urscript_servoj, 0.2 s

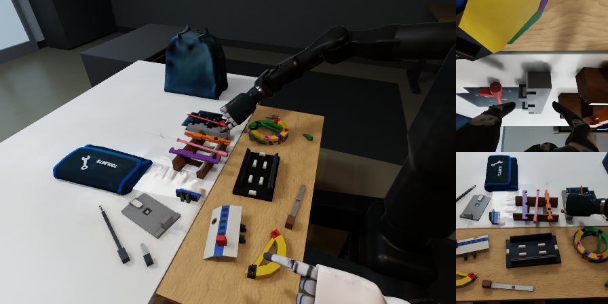R joints -72 -32 97 43 -61 -10 -31, 609 -125 37, 70 2 -71, -2 100 0, 43, tips 9 85 178, 9 148 190, -6 89 119, -24 94 123, -44 99 121. L joints 23 23 27 -34 28 -3 -4, 303 363 147, 79 -36 -50, 61 39 68, 84, tips -15 78 176, -13 182 177, 3 103 116, 23 104 115, 41 111 118. Camera 312 608 570, 28 -72 -63, -93 -36 0
servoj([-1.2588, -0.5661, 1.6969, 0.7456, -1.0682, -0.1681, -0.5425]) # right
rq_move(120) # right
set_thumb([0.009, 0.085, 0.178]) # right
set_index([0.009, 0.148, 0.190]) # right
set_middle([-0.006, 0.089, 0.119]) # right
set_ring([-0.024, 0.094, 0.123]) # right
set_little([-0.044, 0.099, 0.121]) # right
servoj([0.4040, 0.4038, 0.4775, -0.5972, 0.4966, -0.0443, -0.0740]) # left
rq_move(11) # left
set_thumb([-0.015, 0.078, 0.176]) # left
set_index([-0.013, 0.182, 0.177]) # left
set_middle([0.003, 0.103, 0.116]) # left
set_ring([0.023, 0.104, 0.115]) # left
set_little([0.041, 0.111, 0.118]) # left

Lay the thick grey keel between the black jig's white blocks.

servoj([-1.2508, -0.5454, 1.7017, 0.7924, -1.0675, -0.1761, -0.5674]) # right
rq_move(127) # right
set_thumb([0.009, 0.084, 0.178]) # right
servoj([0.4030, 0.4025, 0.4789, -0.5972, 0.4966, -0.0453, -0.0752]) # left
rq_move(18) # left
